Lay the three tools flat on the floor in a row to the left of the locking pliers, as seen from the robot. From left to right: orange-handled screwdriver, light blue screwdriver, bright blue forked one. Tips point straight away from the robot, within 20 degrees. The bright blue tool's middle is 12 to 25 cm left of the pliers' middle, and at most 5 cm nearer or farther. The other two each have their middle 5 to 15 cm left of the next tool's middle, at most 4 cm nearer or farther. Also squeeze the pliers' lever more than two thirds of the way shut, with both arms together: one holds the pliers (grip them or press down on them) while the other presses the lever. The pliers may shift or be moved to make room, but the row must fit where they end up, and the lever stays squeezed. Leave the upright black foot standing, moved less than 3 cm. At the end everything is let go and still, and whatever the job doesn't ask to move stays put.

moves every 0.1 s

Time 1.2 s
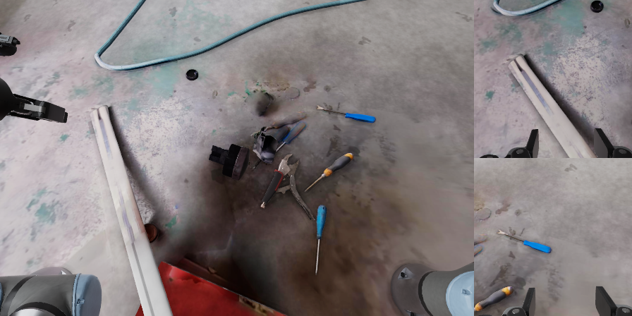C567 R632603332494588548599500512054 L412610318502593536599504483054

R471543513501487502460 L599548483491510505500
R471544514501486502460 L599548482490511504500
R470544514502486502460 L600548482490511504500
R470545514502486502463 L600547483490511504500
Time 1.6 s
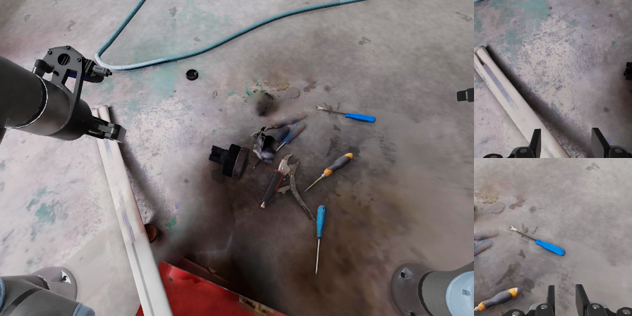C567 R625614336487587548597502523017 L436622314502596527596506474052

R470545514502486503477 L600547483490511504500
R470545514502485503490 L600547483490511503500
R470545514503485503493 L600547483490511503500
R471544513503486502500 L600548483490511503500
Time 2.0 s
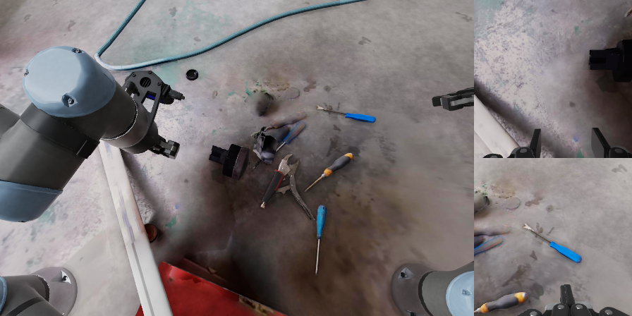C567 R617624339479586547594503535000 L460633310501598519593506465052

R472543513503487502500 L600548483490511502500
R472542513503488502500 L600549483491511502500
R472542513503488502500 L599549483491510502500
R474538511502490502500 L598551483491510501500
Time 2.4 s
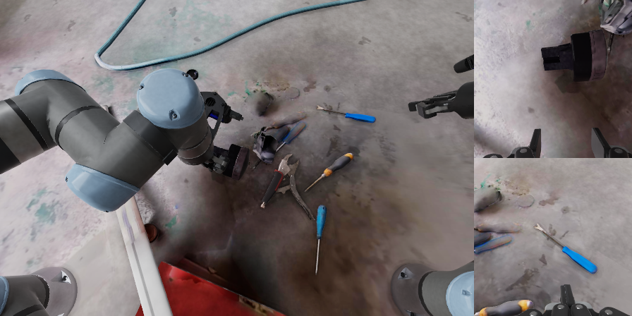C567 R611635343473584547589504545000 L483644306500599511590505456052

R477535510502492502500 L597553483491509501500
R479531509502493501500 L596556484492509501500
R481529509502494501500 L594559484493508501500
R484524507502495501500 L587563486494507500500
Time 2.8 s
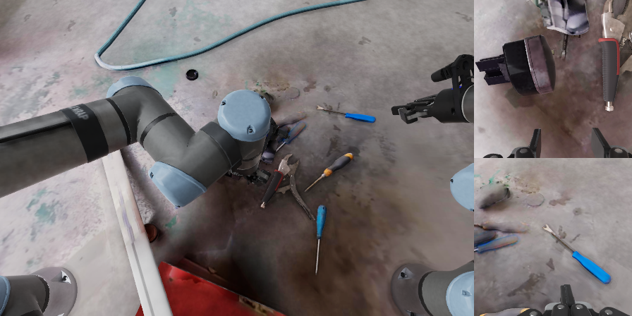C567 R606642345469583546586504550000 L506658302500600504586502449052

R487519506501496501500 L581567487495506500500
R490515504501497501500 L562567490496504500500
R492512503 L545565492497503500500
R494509502 L527554495
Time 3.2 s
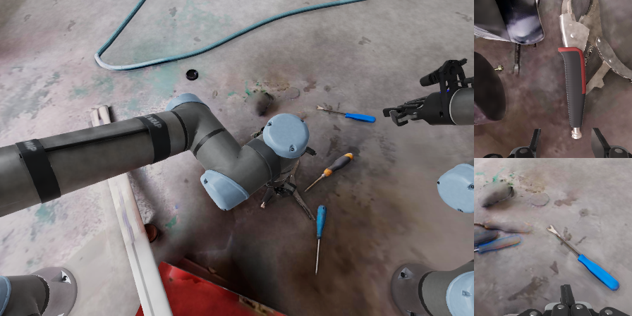C567 R603646346467582546585504553000 L522673300500600500584500446052

R496507502 L515543497
R497505501 L508530499
R497504501 L504520499
R498502501 L502513499
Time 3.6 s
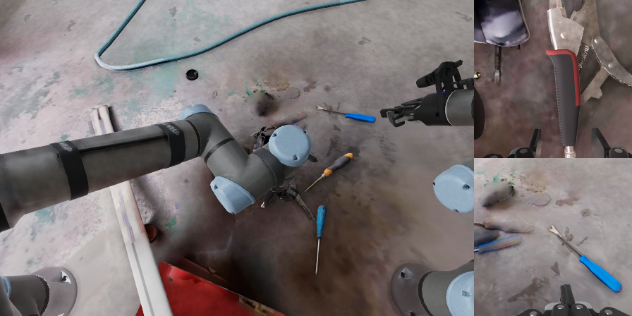C567 R602648347467582546585504553000 L525681299500600500584500445052

R498502500 L501508499
L501504500
L500503500
hold
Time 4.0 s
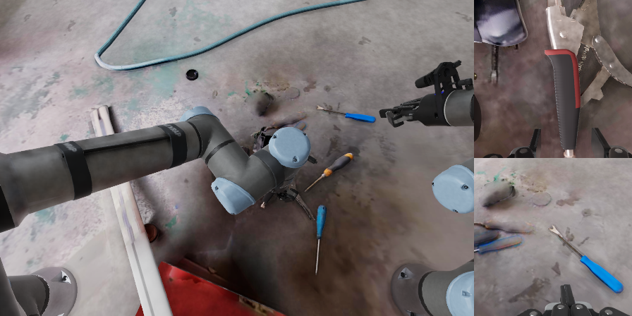C567 R602648347467582546585504553000 L525683299500600500584500445052

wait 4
L501502499
L502505498
L503509497
L504511496
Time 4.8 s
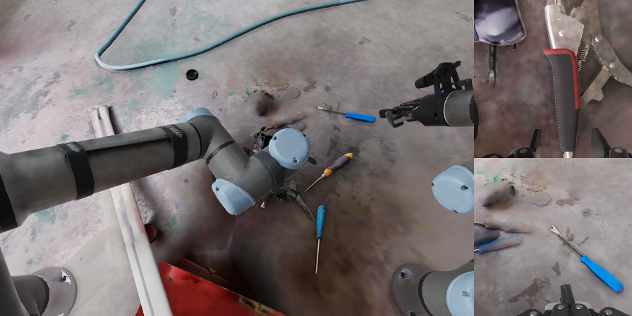C567 R602648347467582546585504553000 L525684299500600499584500445052

L504512496
L504512497
L503512498
L502511499
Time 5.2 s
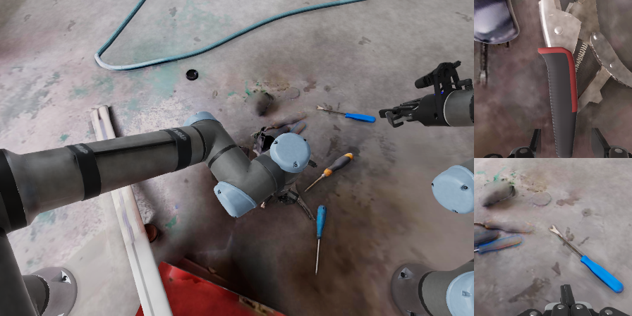C567 R602648347467582546585504553000 L526687298500600499584500445052

L501510499
L500509499
L500509499
L500508500
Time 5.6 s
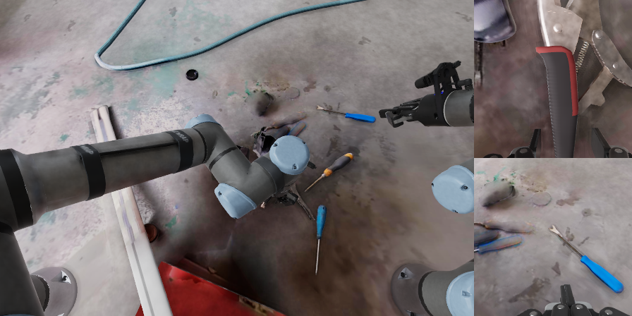C567 R602648347467582546585504553000 L526689298500600499584500445052

L500508500
L500507500
L500506500500499500460
L500504500500499500460
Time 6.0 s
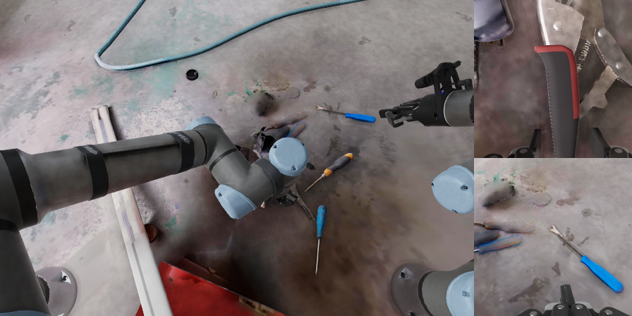C567 R602648347467582546585504553000 L526691298500600499584500445052

L500503500500499500460
hold
L500501500500500500464
L500500500500500500475
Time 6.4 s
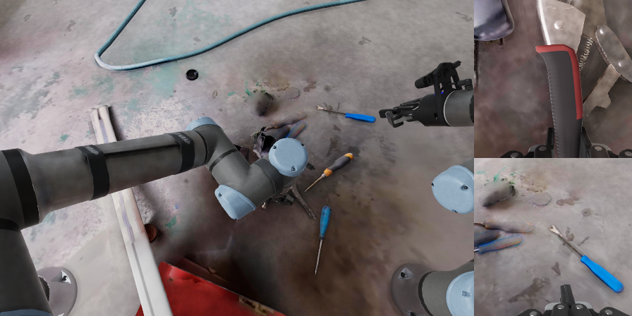C567 R602648347467582546585504553000 L526692298500600499584500446026

L500500500500500500474
L500500500500500500474
L500496500
L500491500
L500482500
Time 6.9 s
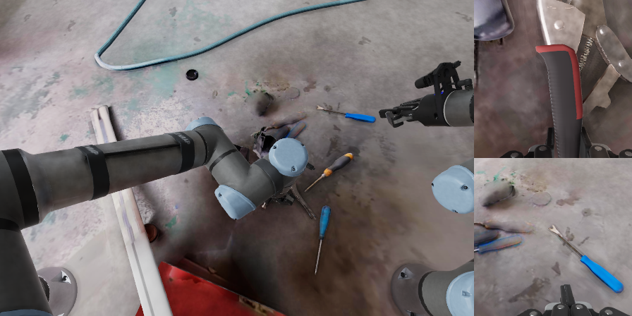C567 R602648347467582546585504553000 L526692298500600499584500446026

L500473500
L502467501
L502466501
L502471501
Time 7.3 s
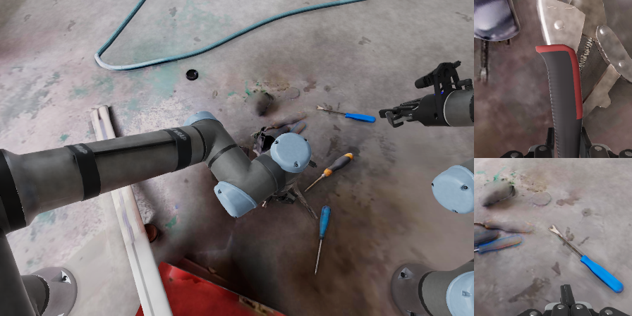C567 R602648347467582546585504553000 L526686298499600499584500446026

L502476501
L502483501
L502488501
L502492501
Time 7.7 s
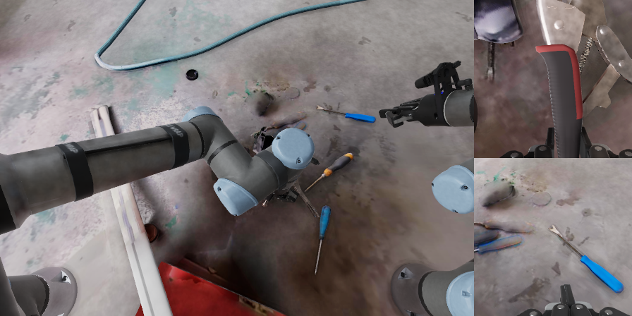C567 R602648347467582546585504553000 L526682298499600499584500446026

L502494501
L501495501
L501497500
hold
